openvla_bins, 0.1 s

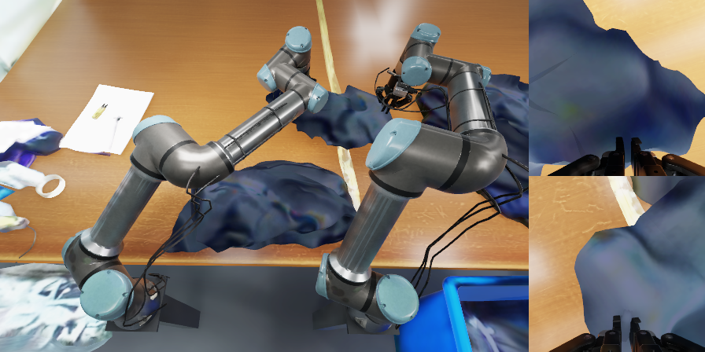R 474 -261 1075, -2 52 85, -92 -34 19, 12. L 138 -350 1097, 12 15 98, -94 -31 16, 10. Camera 1004, 1 -51 -86

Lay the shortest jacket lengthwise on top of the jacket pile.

126 129 124 128 128 128 0 126 128 124 128 128 128 0
